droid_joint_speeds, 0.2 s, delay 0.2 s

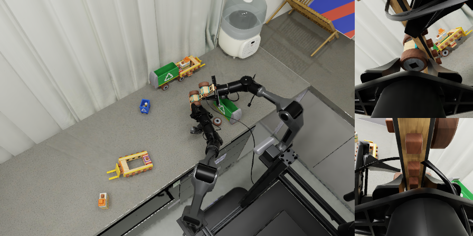R joints 6 97 -80 81 54 66, 419 -76 263, 52 82 -25, 84 -42 35, 31. L joints -55 109 -67 -54 -54 -99, 410 -29 208, 98 -18 5, -10 -76 -64, 51. Camera -135 486 1302, 43 -30 -85, -58 -81 0

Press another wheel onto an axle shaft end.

[0.00, 0.00, 0.00, 0.01, 0.00, 0.00, 1.00, 0.06, -0.10, 0.04, 0.05, 0.18, -0.20, 0.88]
